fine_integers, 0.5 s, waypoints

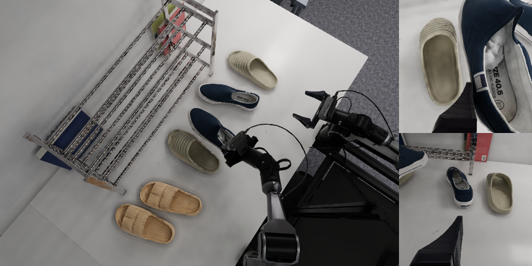R 170 -290 142, 93 5 -37, 9 -99 9, 100. L 305 1 125, 62 -14 -77, -20 -98 1, 72. Camera 266 277 1193, 15 -22 -96, -82 -58 0
16970,-29033,14172,25706,1897,17573,9980,30484,93,12514,28665,-2900,10323,7162

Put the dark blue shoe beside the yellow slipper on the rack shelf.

16972,-29034,14177,25702,1898,17576,9980,30623,499,13696,28701,-2907,10535,3055
